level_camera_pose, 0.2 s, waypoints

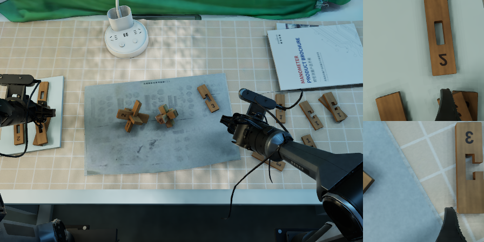R 177 809 318, 18 90 40, 92 0 -40, 45. L -390 786 362, 0 89 46, 100 3 -5, 43. Camera 855, 0 92 38, 100 0 0
R544702330518590540592500460045 L402696341500589546600503495043

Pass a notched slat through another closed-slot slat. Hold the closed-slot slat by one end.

R544702330518590540591500459044 L398701345499587550600499504044
